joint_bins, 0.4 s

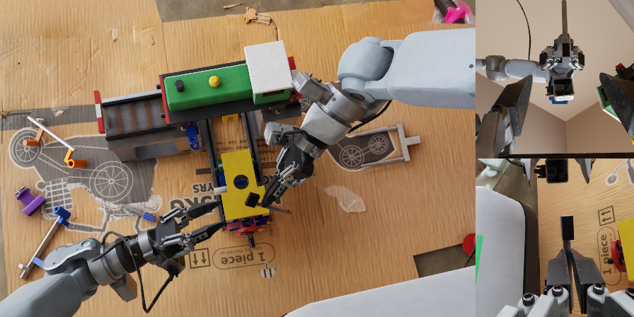R joints 10 55 -95 76 75 -13 -58, 289 -27 221, -50 67 -55, 74 -1 -68, 6. L joints 41 -49 56 -55 83 25 -81, 286 63 221, 16 -97 19, 72 -2 -69, 62. Camera 110 65 1206, 26 -6 -96, -22 -98 0

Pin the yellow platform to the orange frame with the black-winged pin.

127 129 129 127 131 127 127 0 130 128 123 128 131 127 128 153
